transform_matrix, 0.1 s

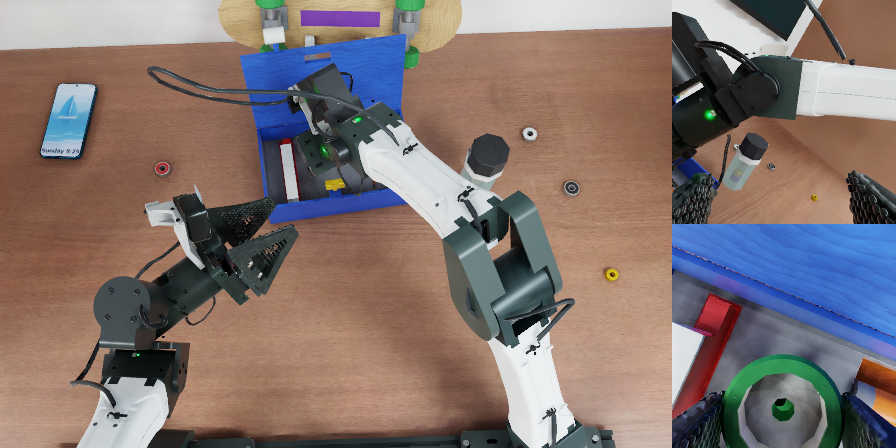R 485 37 79, 45 24 -86, 48 -88 1, 52. L 273 94 277, 56 -82 12, -74 -44 50, 66. Camera 23 20 891, 37 0 -93, -3 -100 -1
right matrix: 0.756 0.475 0.451 0.485 0.412 -0.880 0.236 0.037 0.509 0.007 -0.861 0.079; gripper: 0.052
left matrix: 0.357 -0.744 0.564 0.273 0.376 -0.438 -0.817 0.094 0.855 0.504 0.123 0.277; gripper: 0.066

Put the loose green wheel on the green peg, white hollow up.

right matrix: 0.751 0.462 0.471 0.481 0.389 -0.887 0.250 0.039 0.533 -0.005 -0.846 0.089; gripper: 0.011
left matrix: 0.356 -0.745 0.565 0.273 0.375 -0.439 -0.816 0.094 0.856 0.503 0.123 0.277
